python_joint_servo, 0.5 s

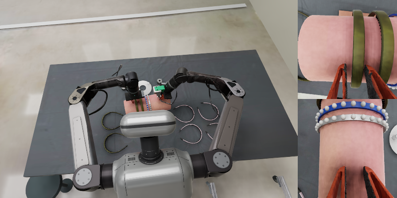R joints 38 145 -76 10 -63 -32, 453 -98 213, -3 49 -87, 99 11 2, 21. L joints -42 166 -83 0 89 -89, 437 60 211, -1 0 -100, 11 -99 0, 22. Camera -95 10 1200, 48 -3 -88, -10 -99 -2
right.servo_j([0.671, 2.527, -1.326, 0.169, -1.093, -0.551])
right.gripper.move(0.021)
left.servo_j([-0.732, 2.900, -1.447, 0.001, 1.555, -1.562])
left.gripper.move(0.022)

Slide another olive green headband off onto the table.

right.servo_j([0.657, 2.529, -1.335, 0.170, -1.105, -0.557])
right.gripper.move(0.022)
left.servo_j([-0.732, 2.899, -1.443, 0.009, 1.555, -1.563])
left.gripper.move(0.000)
